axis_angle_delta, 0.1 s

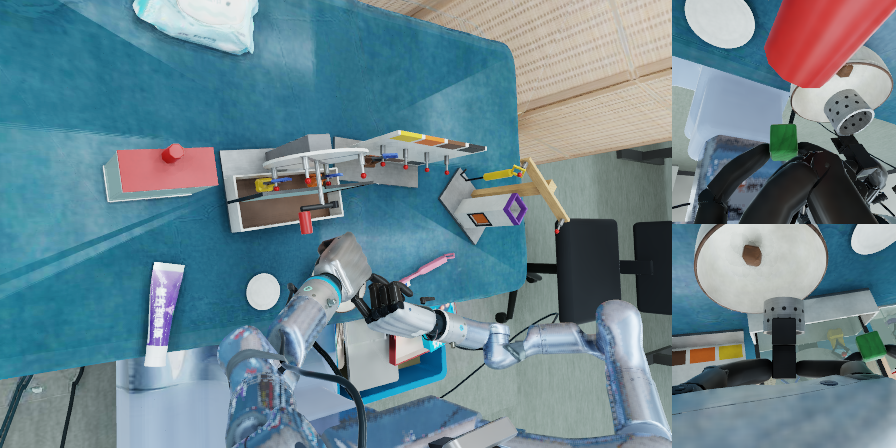R 279 -5 142, 66 23 -71, -14 97 19, 17, tips -6 99 109, -24 113 138, -25 80 84, -39 82 69, -57 80 61. L 277 74 140, -53 -32 -79, 49 -87 2, 17, tips 24 95 110, 55 110 137, 46 80 85, 53 84 62, 67 80 48. Camera 347 493 797, 4 -56 -83, -4 -83 55

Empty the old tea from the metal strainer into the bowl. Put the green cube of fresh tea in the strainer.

right position: 0.0 1.2 0.6; rotation: -0.41 -0.85 0.32 9.2; gripper: 0.0; thumb: 0.0 0.0 0.0; index: 0.0 0.0 0.0
left position: 2.3 -2.3 0.7; rotation: 0.90 0.09 -0.43 1.0; gripper: 0.0; thumb: 0.0 0.0 0.0; index: 0.0 0.0 0.0
